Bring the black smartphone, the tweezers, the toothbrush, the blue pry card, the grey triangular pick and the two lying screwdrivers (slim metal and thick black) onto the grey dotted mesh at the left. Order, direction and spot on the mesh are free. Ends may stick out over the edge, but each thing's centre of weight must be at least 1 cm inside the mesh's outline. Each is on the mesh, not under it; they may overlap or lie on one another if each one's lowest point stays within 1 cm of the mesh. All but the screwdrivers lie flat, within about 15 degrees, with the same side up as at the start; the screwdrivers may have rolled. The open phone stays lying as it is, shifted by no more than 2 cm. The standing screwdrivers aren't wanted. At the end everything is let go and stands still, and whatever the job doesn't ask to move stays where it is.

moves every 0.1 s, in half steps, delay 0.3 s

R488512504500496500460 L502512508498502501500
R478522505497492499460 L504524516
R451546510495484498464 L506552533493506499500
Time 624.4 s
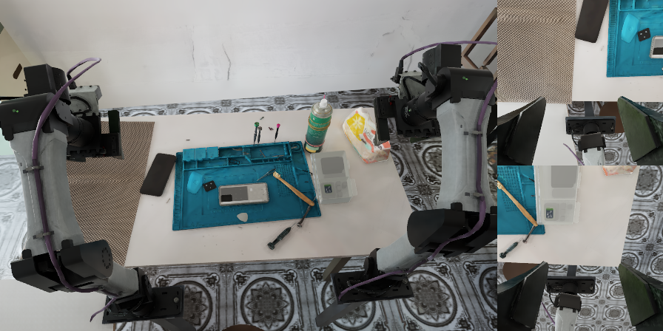C555 R586648373498589545600500506087 L410644362498587550600500504087

R431560515496478497487 L507570548491508500500
R410580522496472497493 L511594569489512501500
R401588527500470496500 L513612586488514504500
R393590533502468495500 L513622595487516505500
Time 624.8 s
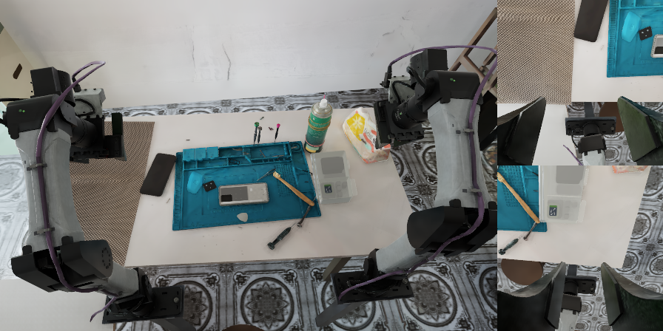C555 R579656374493592538599501515037 L410650365499589546600499503087

R390594539502468495500 L511624600489518506500
R389602546502468495500 L507626600490518507500
R389614546499468494500 L508628597491518509500
R392618545499468494500 L507628591491518509500
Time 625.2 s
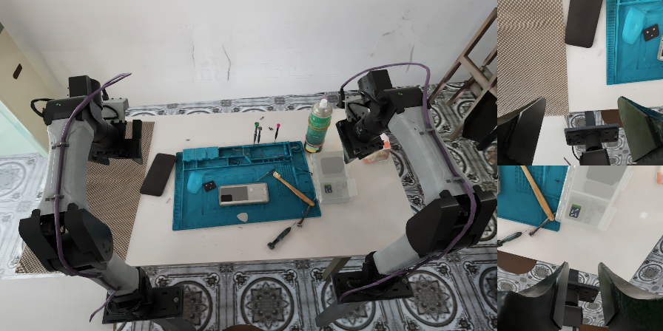C555 R561672375487594531593501536036 L414670377504593536600497495087

R396616543499468494500 L508628584491516509500
R408608539502472495500 L505616570491514509500
R420602533502474495500 L504604561493514508500
R439586525503478494500 L502582551496512509500
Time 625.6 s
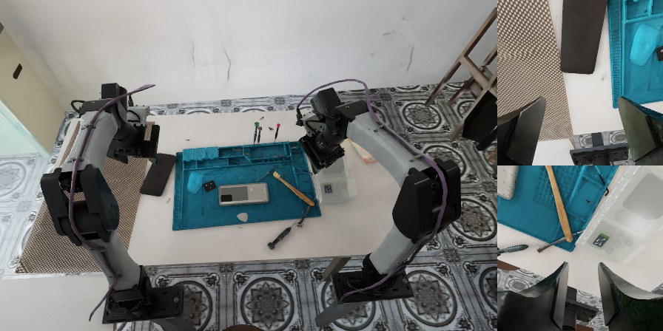C555 R543692380485596523584501554036 L416691391506596528599498487087

R451572523503482494500 L500562547499512507500
R465554516502486495500 L499538541502510508500
R477540512502490495500 L499524537504508507500
R488522508503494496500 L499510525503506505500
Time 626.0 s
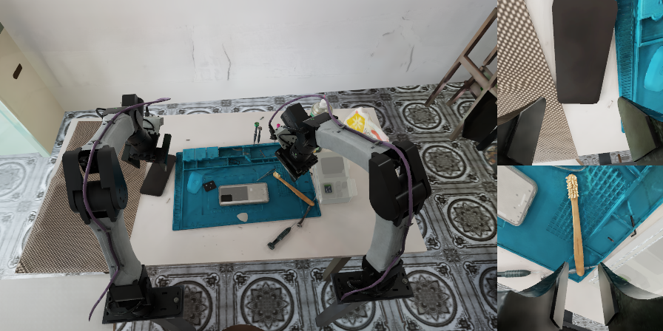C555 R532707383484597520577500564036 L417708397506598521598498482087

R494510505 L498502517503504505500
R497506504 L497500511500504504500
R500506500 L497498508500504504500
R502506499 L497500508500504504500
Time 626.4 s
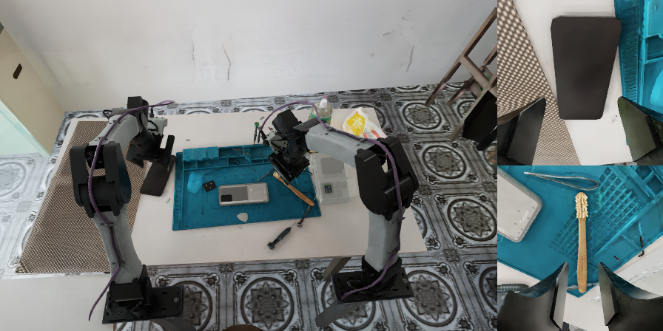C555 R529711385483597520575499566036 L418712400505597523598499481087

R501506497 L497500506498504505500
R501506497 L497500504
R501506497
R502504499 L499502494
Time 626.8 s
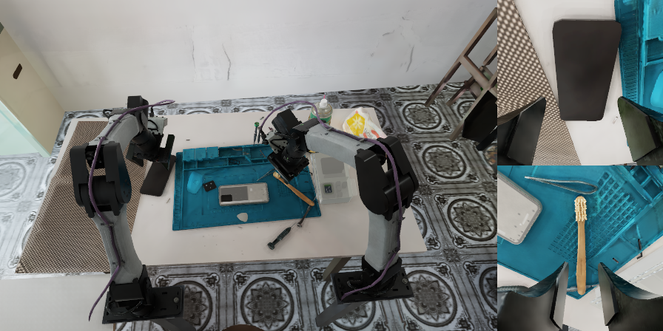C555 R529711385483596520574499567036 L417711401504597524598500480087

L499502494
L500502496
L500502496
L500500496
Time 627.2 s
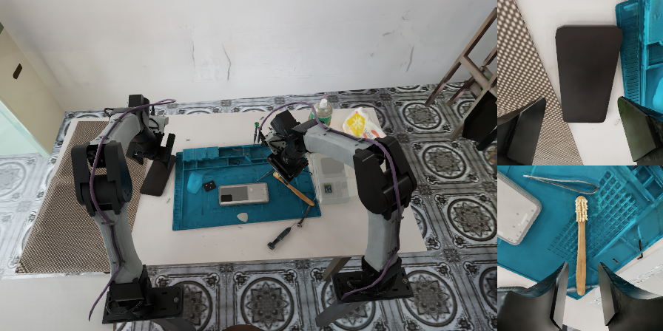C555 R529712385485597520574498567036 L417711402503597524598502479087

L500500496
hold
hold
hold
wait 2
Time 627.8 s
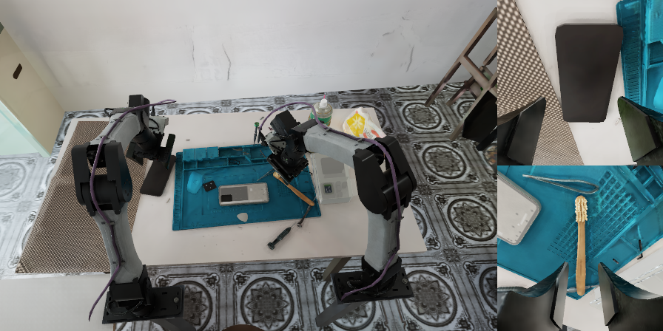C555 R529712385485597520574498567036 L417711402503597523598502479087

R493498504500500500493 L505508497499502498500
R485500510501500502493 L511518494497502499500
R483512511500500500500 L512532494495504498500
R485522506496500497500 L512544492492504497500
R492530502494500497500 L509550491490504498500
R494528501494500497500 L507548492492502497500
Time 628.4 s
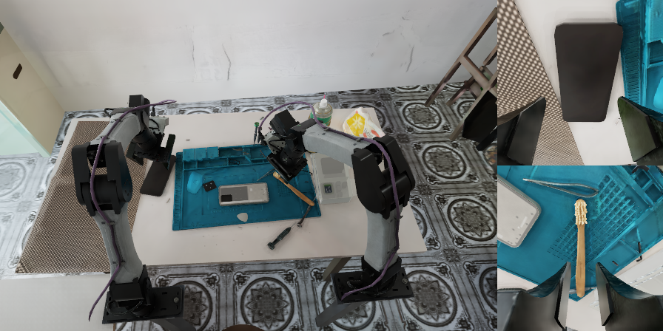C555 R528713386485597520574498568030 L418712401503597522598502478087

R498524501496502497500 L503540494495502498500
R501520502496502497500 L503534496496502497500
R503518501 L502530499
R504520498496502497500 L502528499497500499500
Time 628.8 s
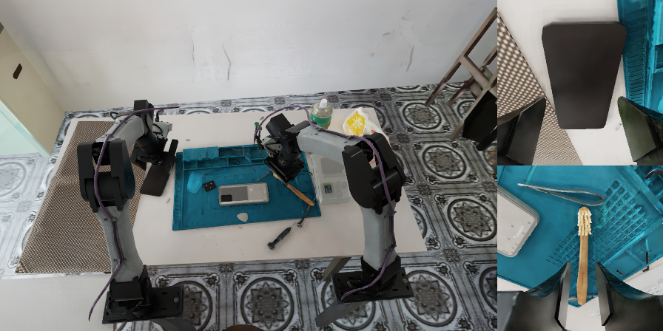C555 R527719385487598515573499568030 L418718400504599516597500477087

R504518498496502497500 L503524501
R504520495 L503522501
R504512498 L502516504
R504506498 L502512504
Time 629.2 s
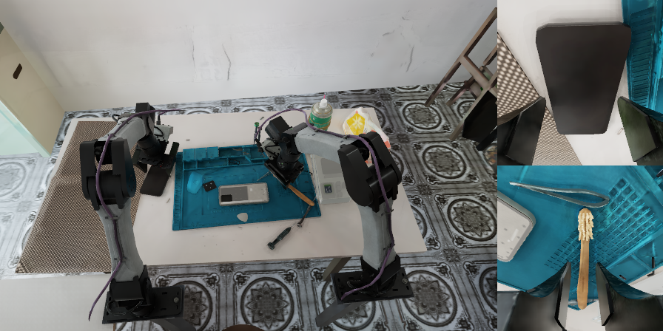C555 R528721385489599513573499568030 L418721399504599514597500477087

R502506499 L502510504
R504506498 L501510502
R502506499 L501510502
R502506499 L501510502
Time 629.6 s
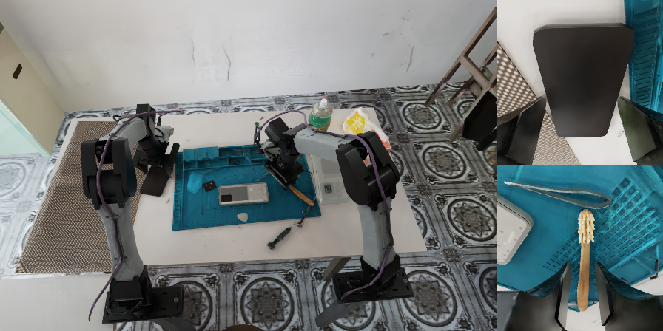C555 R528722384489599512573499568030 L418722400504599514597499477087

R504506498 L502510499
R504506498 L503510496
R502506499 L502510495
R502506499 L502510495
R502502499498502501470 L502504495497500499460
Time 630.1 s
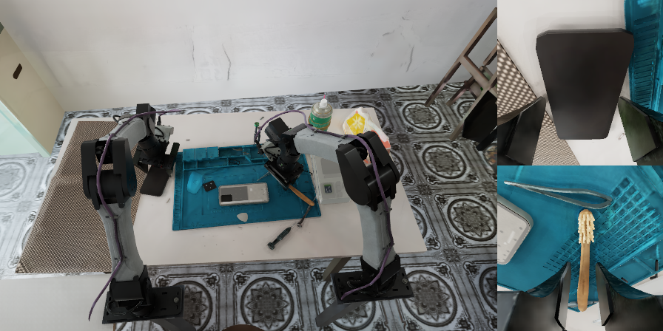C555 R528722384490599512573499568030 L418722401504599515597500477087

R504500498497502499470 L502500495497500499460
R500498496496500502485 L501500493497500499460
R499498494496500502487 L503500494496500497460
R499500494496500502487 L503502494496500497460
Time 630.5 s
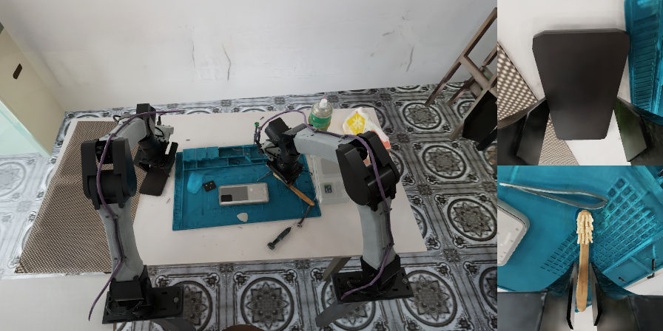C555 R528722385491599513573498568014 L418722401503599516597500477077

R499500494496500502487 L503500494
R499500494 L502500495
R499500494 L502500495
R499498494 L502500495
R499498494 L502502495
R499498494 L502500495
R497500495 L502500495
R498500496 L501502493
R498500496 L502500495
R498500496 L502500495
R495500496 L501500493
R495500496 L502500495
R493484495 L502490495
R489470492 L502480495
R491442491 L500460496
R494416497 L501440497
R486406498504498500490 L498426496
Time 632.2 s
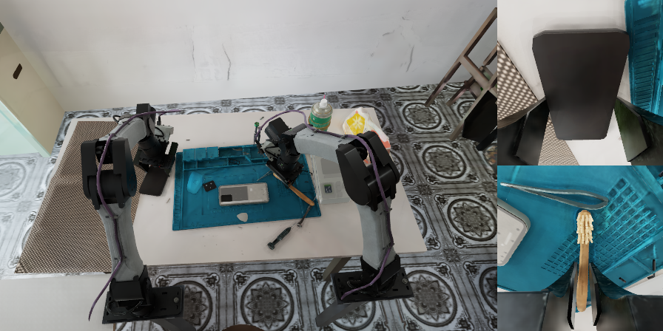C555 R528722384490599512573499568014 L418722401503599516597500477077

R478404493507494501490 L496416500
R456416467509482500490 L479420490504496500490
R435424448509470500490 L466420482506494499490
R404430428511458503490 L441420474512490501490
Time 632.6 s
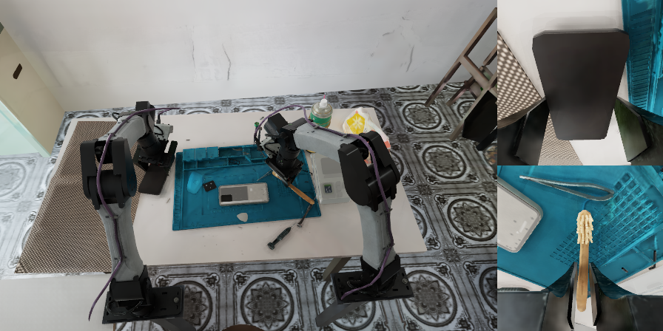C555 R526715383489599509572502569014 L418718401504599514597500477077

R384430420514448506490 L418414468516486501490
R373434415516442510490 L405420464522484502490
R367438413516440510490 L402428472527486504490
R369452413514440511490 L416448481527490504490
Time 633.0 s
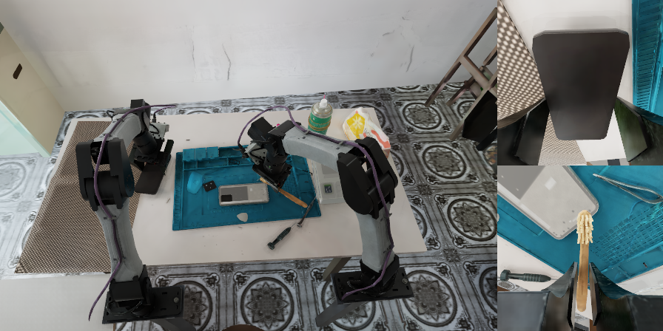C555 R512710371487599507558502582014 L412715397503599513598500481077

R369470413512440510490 L426462491530492505490
R381502413509442504490 L438472498527494504490
R390526415507444501490 L444476500524496503490
R410542432509452500490 L452484507519496502490
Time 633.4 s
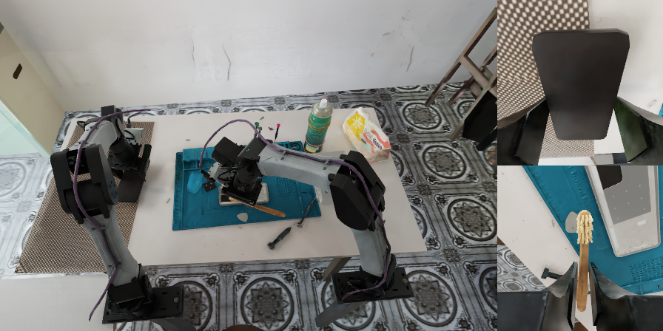C555 R489704354477597506527500596014 L398714389500599517599502490077

R420544449508458503490 L460492510513498500490
R440546475507472501490 L475498508508500498490
R453548495506480499490 L488512504500500496490
R470542507508488498490 L497518499496500493490
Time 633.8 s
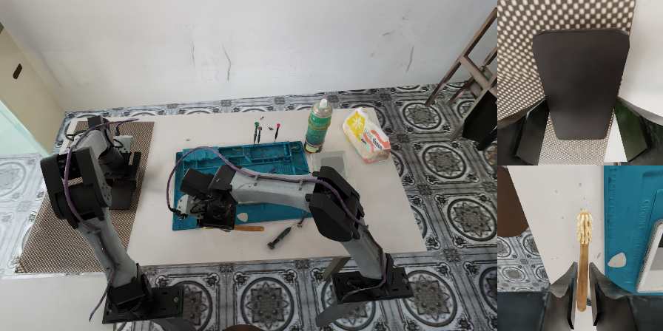C555 R476711339479598498500502600014 L391718386498598519600503494077

R481534512508494498490 L498518496495500494490
R486526512508496498490 L496506497497500495490
R488524511508496498490 L496504497495500496490
R488518511509496500490 L496504497495500496490
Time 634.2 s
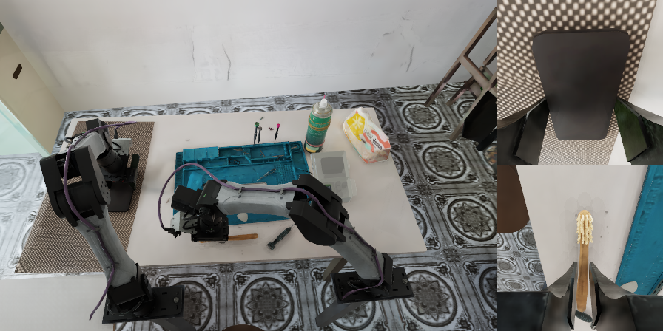C555 R474720336484599496494503600014 L390721386499599517600502494077

R486510512509496500490 L496504497
R486504512510496502490 L496504497
R486504512510496502490 L496504500
R486504512510496502490 L496504500
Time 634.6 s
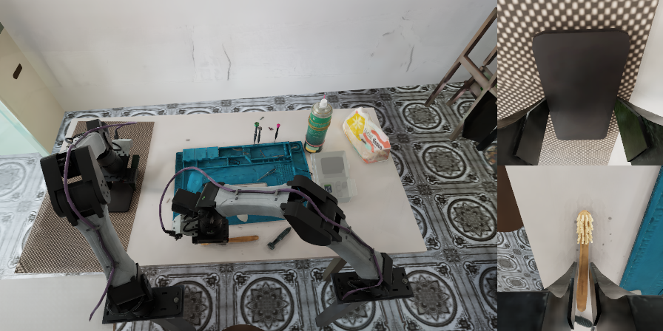C555 R474723336485599495494504600014 L390721386499599516600502494077

R486504512510496502490 L496504500
R486504512510496502490 L496504500
R489504510508498503490 L496504500
R493504508 L496504500
R496502509 L496504500
R497504506 L496504500
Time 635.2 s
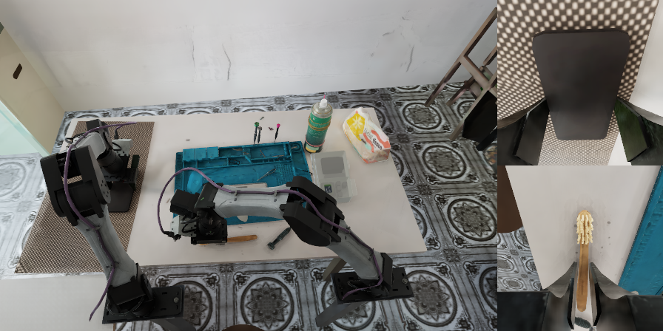C555 R472723337485599497492502600014 L390722386499599516600502494077

R497502506 L496504500
R498502505 L496504500
R500502504 L496504500
R500486504500500500520 L496488500498500496514
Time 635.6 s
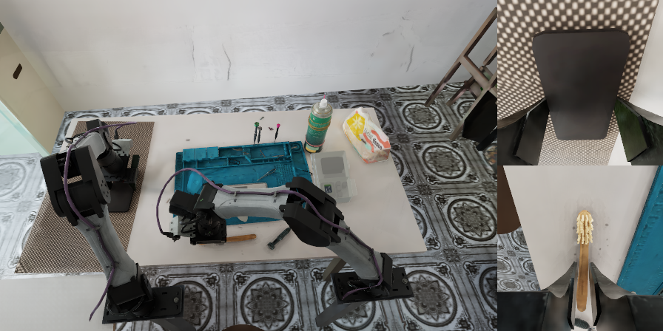C555 R472723337484599498492501600014 L390722386499599516600502494077

R502470504500500500520 L496474500498500496511
R502442504500500500517 L496450500498500496510
R505418502 L499426498
R525404505498510496500 L513416491500506496500
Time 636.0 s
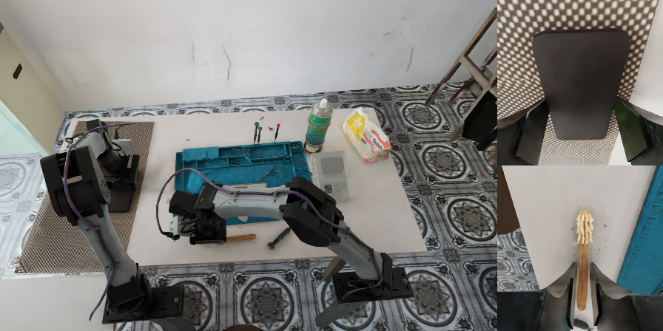C555 R471722337483599499492500600032 L390721386499599517600502493086

R550400510497520495500 L528414481500512496500
R597402526495544496500 L567420461503528496500
R628386546496564502500 L596418450506542499500
R661388567499582507500 L633432435508556498500
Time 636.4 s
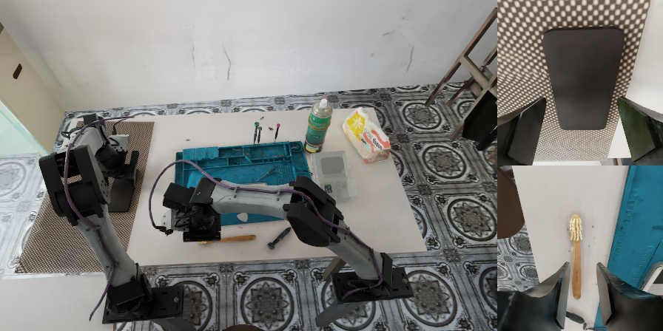C555 R469716339481598500492498600032 L390717385500599514600501493087

R669400574501590511500 L646450429509564495500
R671426565503588510500 L646468426509566495500
R664442555504584512500 L643474433513566495500
R662448547506580512500 L641474442515566494500
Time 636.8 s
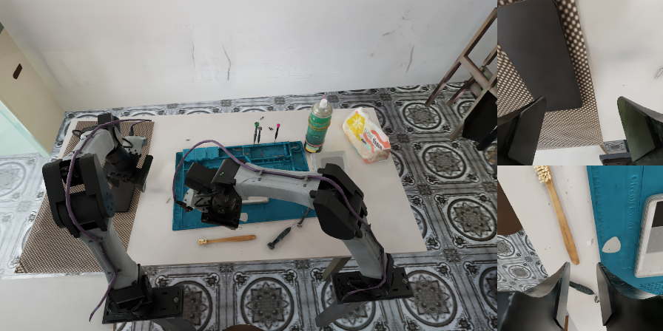C555 R490704348483598505525499597032 L408710376503599513595501468087

R663448544507576514500 L643472446517566493500
R665448536509574513500 L640472448516564492500
R667452531510570511500 L635474443515560490500
R668456516509566509500 L631474443514558488500
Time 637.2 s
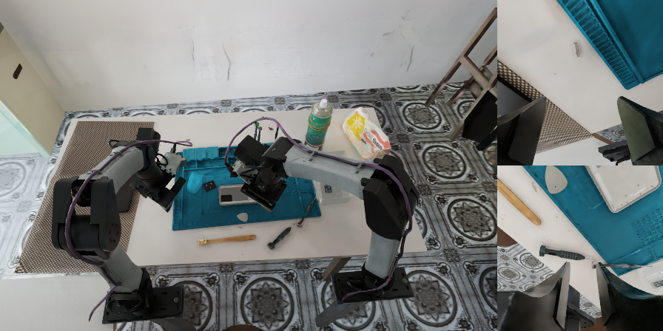C555 R517699357485598514562499579032 L432710362508599511576501435087

R670458506508564507500 L628474443512556489500
R667460492507560505500 L626478444511554487500
R661462480505558504500 L623484443510552488500
R638468467502548504500 L612494446507544487500
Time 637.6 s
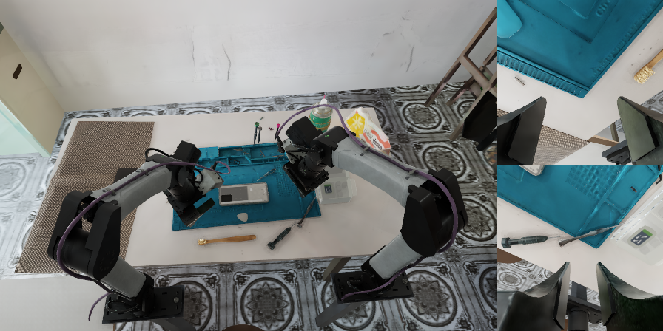C555 R544694365487596524586498551032 L454709352513599511549503413087

R619474456499540503500 L602502454507540487500
R590480451499530503500 L583512464503530489500
R573484449497524504500 L569520469502524490500
R548486453497516504500 L550518479500516491500
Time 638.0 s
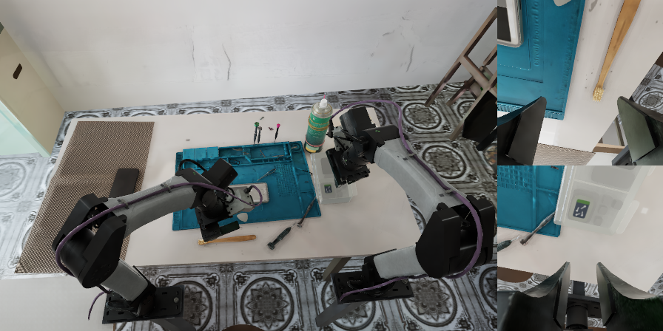C555 R568689367495594533598497522032 L472709342519598510521506402087

R531488455497512504500 L539510484500512491500
R511490460497506506500 L528500492500506491500
R503492462497504506500 L518496495498502492500
R498492465497502506500 L512494496499500494500
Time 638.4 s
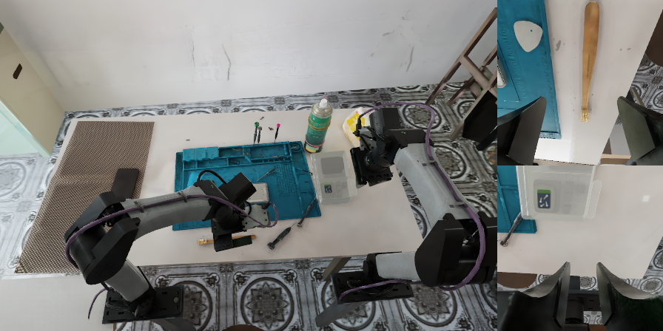C555 R578687365500594534599496510032 L480713338521597508509506401087

R496492466497500506500 L509494495497500495500
R494492467497500506500 L509494495
R494492467498500505500 L508494494
R494494471 L507494496
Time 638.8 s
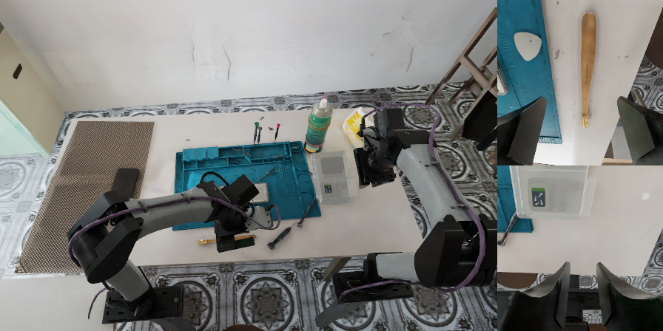C555 R579687364501594533600496509032 L481714338522597509508507401087

R496498479 L507494496
R499502489 L505494497
L504494500
L503494501
